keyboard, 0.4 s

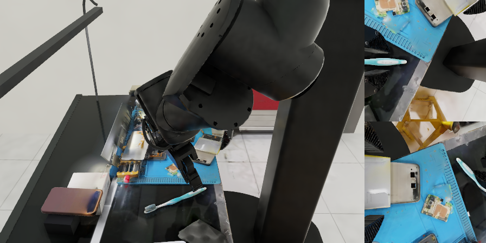R 82 595 776, -20 87 -45, -92 0 39, 95. L 29 561 579, 27 95 14, 47 0 -88, 28. Camera 611, 0 54 84, 100 0 0

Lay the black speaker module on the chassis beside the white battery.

R> a6 r21 w15 i4 q13 j2 x62
